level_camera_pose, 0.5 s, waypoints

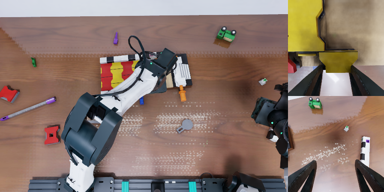R 366 592 193, 22 71 67, 95 0 -31, 62. L 10 744 320, -4 96 27, 99 1 10, 44. Camera 794, -2 93 35, 100 2 0
R591648298522571567595500469062 L502686330496596527599501510044

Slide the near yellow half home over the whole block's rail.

R592648298524570567594500467062 L500686330497597525599500510041
